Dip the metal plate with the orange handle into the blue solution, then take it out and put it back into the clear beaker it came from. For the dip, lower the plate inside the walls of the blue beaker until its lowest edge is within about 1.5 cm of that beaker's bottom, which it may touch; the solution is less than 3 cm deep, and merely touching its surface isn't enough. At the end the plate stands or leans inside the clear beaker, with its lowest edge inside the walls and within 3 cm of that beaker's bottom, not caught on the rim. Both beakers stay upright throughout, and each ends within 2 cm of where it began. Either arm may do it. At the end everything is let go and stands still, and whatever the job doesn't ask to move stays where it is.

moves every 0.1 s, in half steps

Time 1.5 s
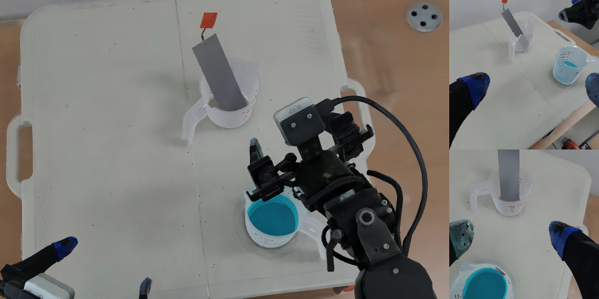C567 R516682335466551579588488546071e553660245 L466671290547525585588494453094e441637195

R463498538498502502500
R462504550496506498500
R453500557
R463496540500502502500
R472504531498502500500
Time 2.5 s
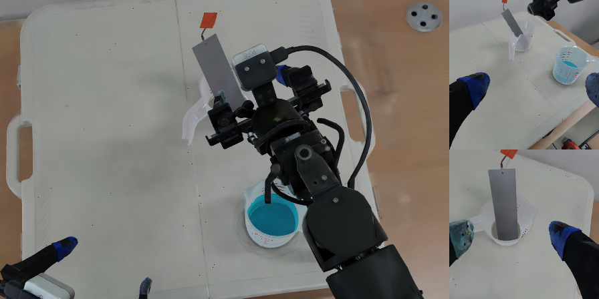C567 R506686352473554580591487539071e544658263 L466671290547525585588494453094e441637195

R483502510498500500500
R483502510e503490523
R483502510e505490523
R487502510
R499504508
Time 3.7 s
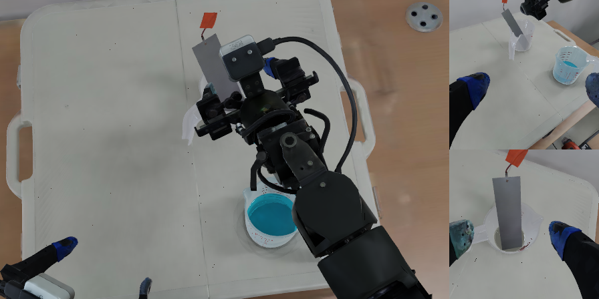C567 R503686355473554580591487539071e542656267 L466671290547525585588494453094e441637195

hold
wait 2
R514512504495514505466
R527522507490526513466
R533532510488530515479
R527534511488530515500
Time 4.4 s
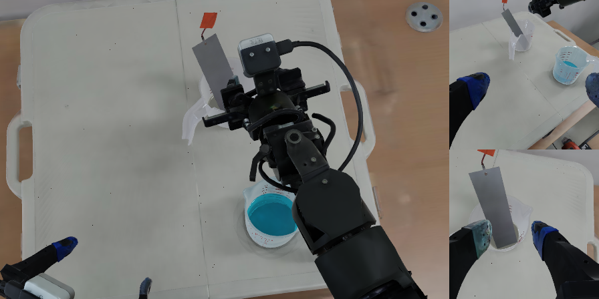C567 R509691357483557580597495524037e541656268 L466671290547525585588494453094e441637195

R521538511488530515500
R515536512490530517500e488490519
R511540511490530517500e485486524
R512540514491526511500
R505526509493518507500
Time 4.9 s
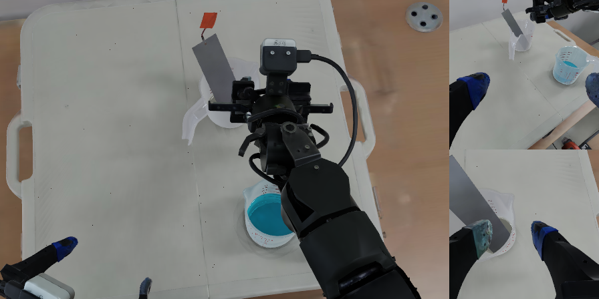C567 R512701359495562578600509500037e536653272 L466671290547525585588494453094e441637195

R497520506496506503500
R497520508
R499522506
R495518505
R495514505500502502500
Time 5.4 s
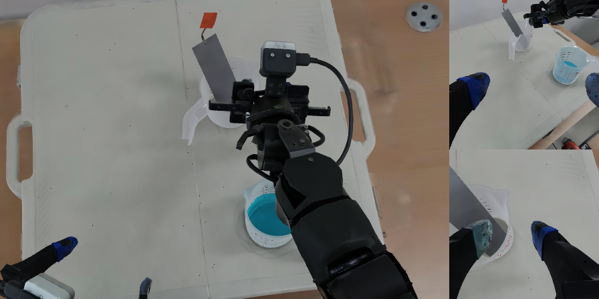C567 R513705361496563577600509497037e534651275 L466671290547525585588494453094e441637195

R496514503
R496514503e500486518
R496514503e498484520
R503506504
R502502502
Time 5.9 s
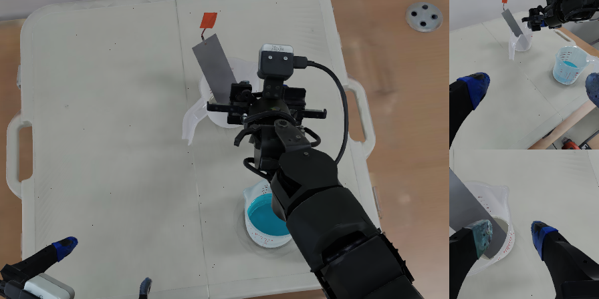C567 R512708361496563577599510497037e532648278 L466671290547525585588494453094e441637195

hold
hold
hold
hold
R500500500500500500464
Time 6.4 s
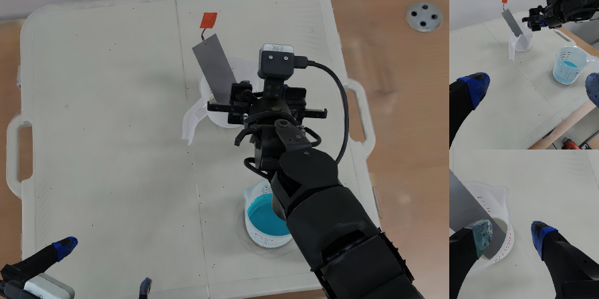C567 R512708362496563577599510497029e532648278 L466671290547525585588494453094e441637195

R500500500500500500464
R500500500500500500478
hold
hold
hold
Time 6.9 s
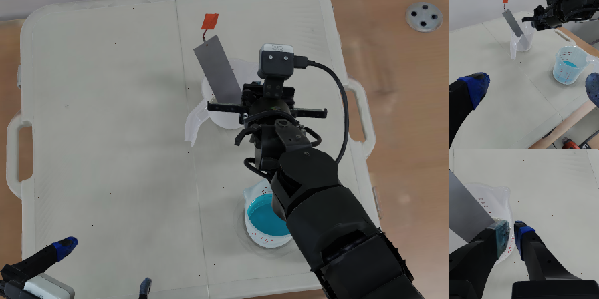C567 R512708362496563577599510497004e532648279 L466671290547525585588494453094e441637195

R507500479500508500497
R511500461500512500497
R505504460500510502497
R514508467500510500497
R511502473500508498497
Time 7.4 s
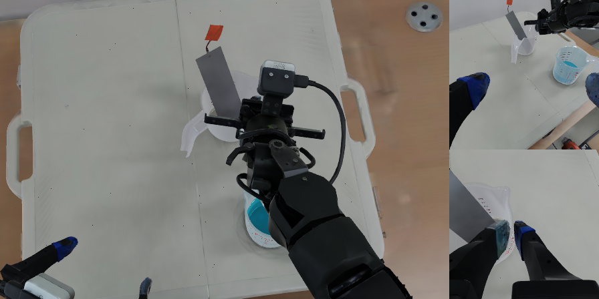C567 R512708355501564577599512489004e534653271 L466671290547525585588494453094e441637195

R509500475500506498497
R509502479500506500497
R508500483500506500497
R508500485e515506490
R508500485502504498497e515506492
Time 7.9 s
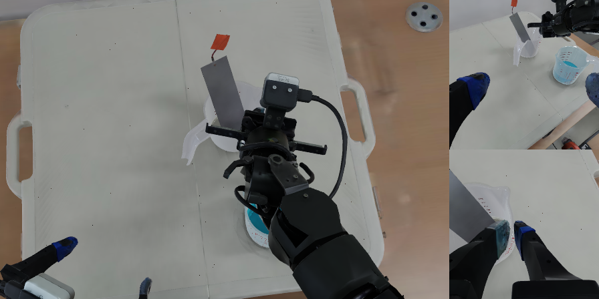C567 R514708350505564577598512484004e536656266 L466671290547525585588494453094e441637195

R508500485502504496497
R505500489
R502500496
R504500500
R504500500
hold
R504500498
hold
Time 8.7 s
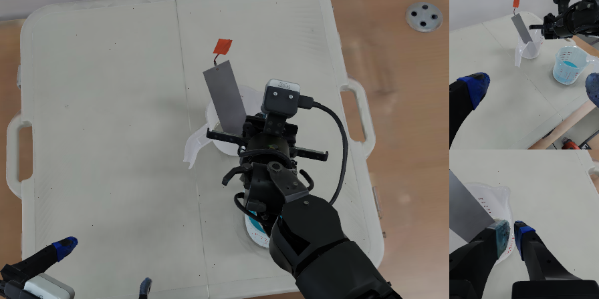C567 R514708348506563577598511483004e538657265 L466671290547525585588494453094e441637195

hold
hold
hold
R500500500500502500540
R500500500500502500540
R498500500500500502540
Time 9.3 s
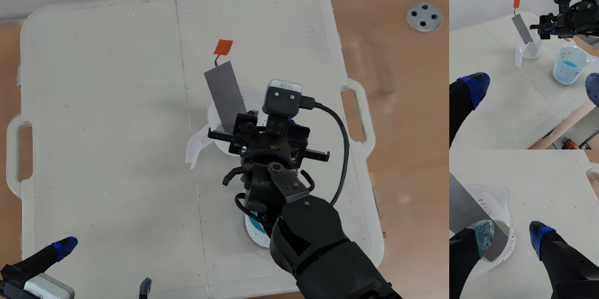C567 R515708348507563577598511482040e538657265 L466671290547525585588494453094e441637195

R498500500500500502537
R498502500500500500523
R498502500500500500510
hold
hold
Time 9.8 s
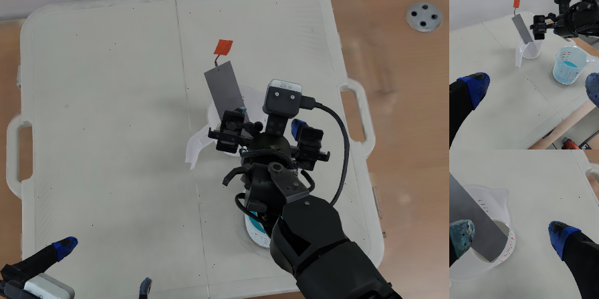C567 R515708349508563578598511482070e538657265 L466671290547525585588494453094e441637195

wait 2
R494476497500492498500
R487452494500484498500
R479446506507474495500
R475460511507468493500
R468474518503466492500
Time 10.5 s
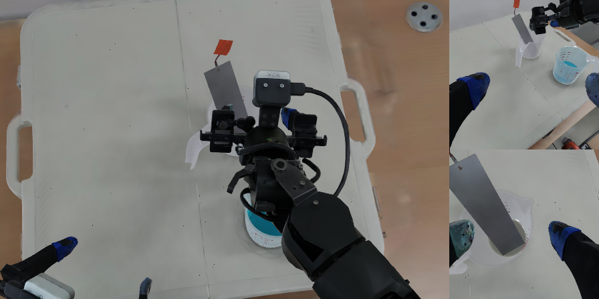C567 R509700349494562578600509501070e543657266 L466671290547525585588494453094e441637195

R466474528507466493500
R466482534507466493500
R470496533505466491500
R474504535505466491500
R476506533505470493500
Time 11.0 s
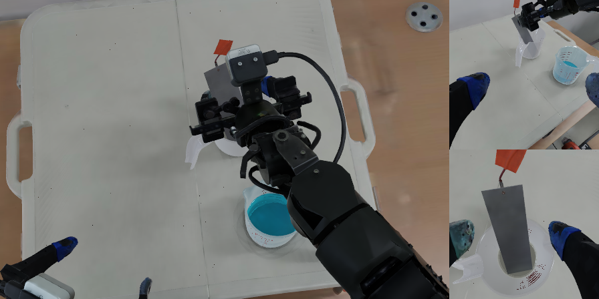C567 R502698356474559576595501532070e543652274 L466671290547525585588494453094e441637195

R485506524503482494500
R484506518500490498500
R484508516500494500500
R488508515500496498500
R488506513
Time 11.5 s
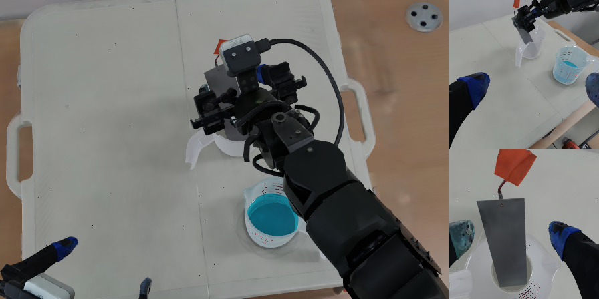C567 R500701361470560574592499539070e539648279 L466671290547525585588494453094e441637195

R486506512500496500500
R486506512
R490504513500496498500
R491502509
R493500505
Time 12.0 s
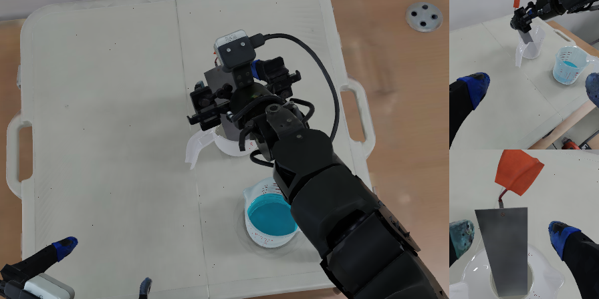C567 R498703363468560573591499541070e533644283 L466671290547525585588494453094e441637195

R494498501
R494496501
R494496501
R494498501
R496498500
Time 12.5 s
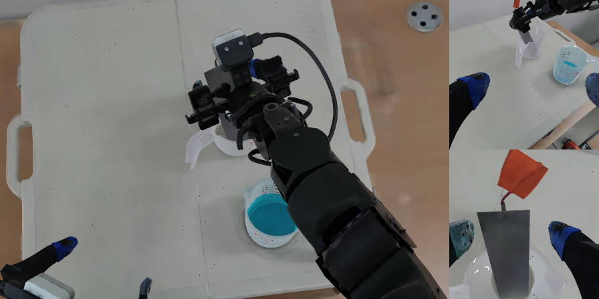C567 R498702364468560573591499541070e532643283 L466671290547525585588494453094e441637195

hold
hold
R504504498
R504504498
R504504498
hold
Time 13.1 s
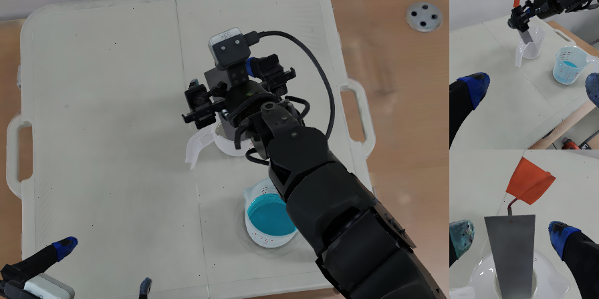C567 R496702364467559573591499542070e532643283 L466671290547525585588494453094e441637195

hold
hold
R500500500500500500460
R500500500500500500460
R500500500500500500474
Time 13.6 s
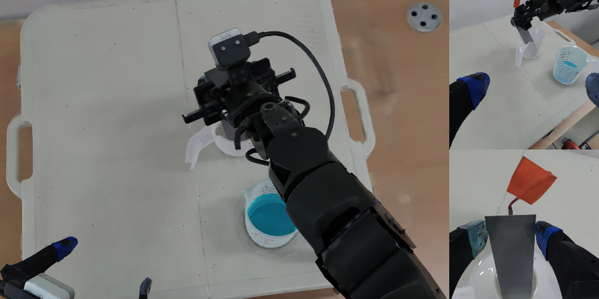C567 R496702364467559573591499542044e533644283 L466671290547525585588494453094e441637195

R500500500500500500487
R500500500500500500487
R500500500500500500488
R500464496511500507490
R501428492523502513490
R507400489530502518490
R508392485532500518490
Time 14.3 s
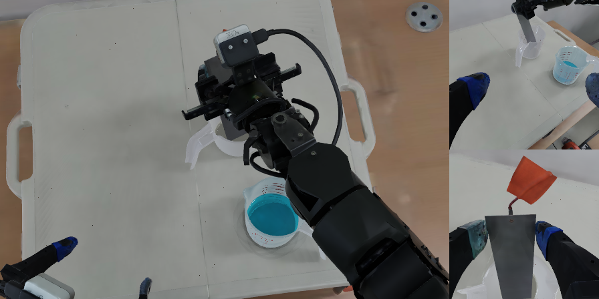C567 R496688362464545582591500541044e543650276 L466671290547525585588494453094e441637195

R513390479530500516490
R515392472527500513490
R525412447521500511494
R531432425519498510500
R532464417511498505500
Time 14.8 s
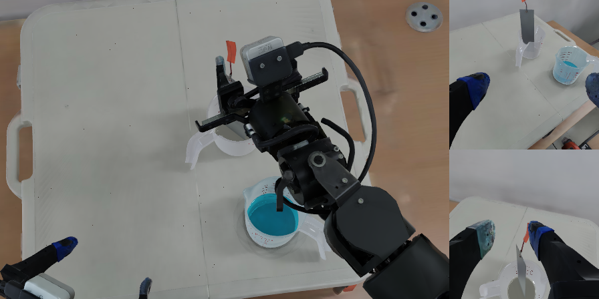C567 R501666351460524588591502541031e556654266 L466671290547525585588494453094e441637195

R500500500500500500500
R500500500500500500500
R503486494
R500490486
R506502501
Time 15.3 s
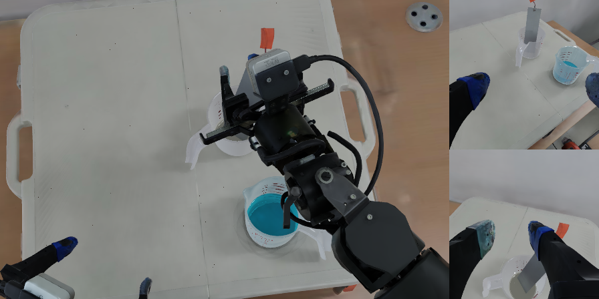C567 R502665348460523589591502541031e559655263 L466671290547525585588494453094e441637195

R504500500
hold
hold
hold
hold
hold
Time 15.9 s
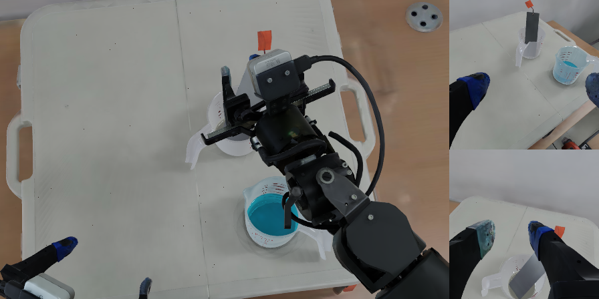C567 R502665348460523589591501541031e559655262 L466671290547525585588494453094e441637195

R510526501490512499539
R518554502482522498539
R520570502476526497525
R514570502476526497507
R511566505476526497500
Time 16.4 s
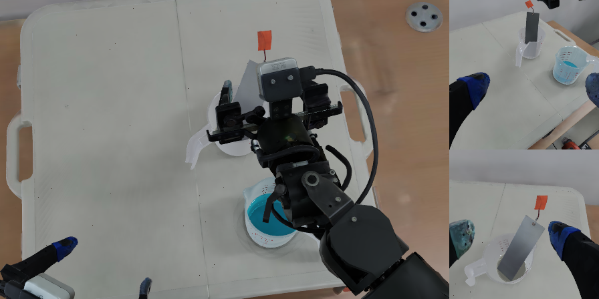C567 R509679349480539590598503520070e554656262 L466671290547525585588494453094e441637195

R509564509476526497500
R508560519478526497500e440504513
R507556527478526497500e435498522
R504554531478526499500
R502542534482524500500
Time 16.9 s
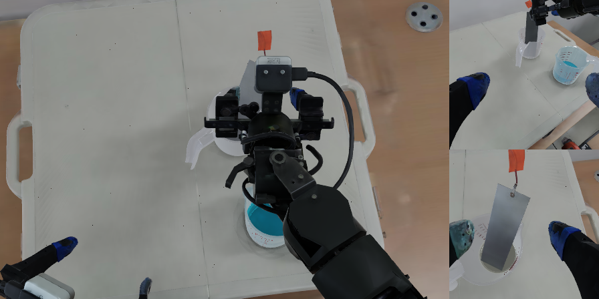C567 R513696354502557582600501497070e542656267 L466671290547525585588494453094e441637195

R498526530488518501500
R495516528494508501500
R495514526
R493512521
R492508517
